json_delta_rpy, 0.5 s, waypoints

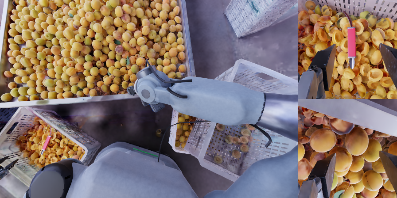R 364 149 484, 17 36 -92, -75 66 12, 53. L -152 638 402, 54 0 -84, 1 -100 0, 50. Camera 209 29 1146, 17 5 -98, 29 -96 0

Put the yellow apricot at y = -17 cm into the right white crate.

{"right": {"position": {"x": 6.8, "y": 22.3, "z": -51.4}, "rotation": {"roll": -0.2, "pitch": 0.5, "yaw": 1.0}}, "left": {"position": {"x": -0.1, "y": 0.0, "z": 0.0}}}
